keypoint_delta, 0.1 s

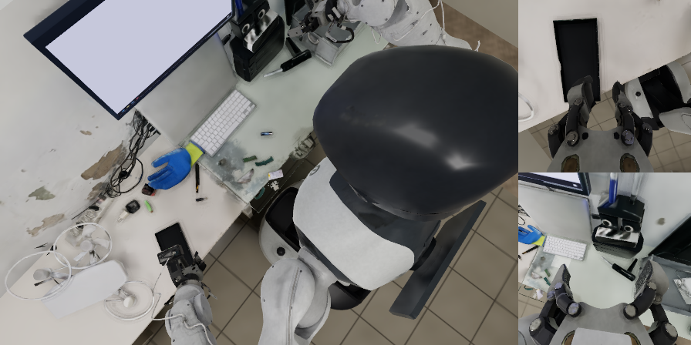R 110 637 613, -74 58 34, 43 2 90, 120. L -235 913 -103, -24 84 49, 90 0 43, 32. Camera 983, 0 98 22, 100 0 0

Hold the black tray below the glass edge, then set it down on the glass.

L494521496495500497503500500
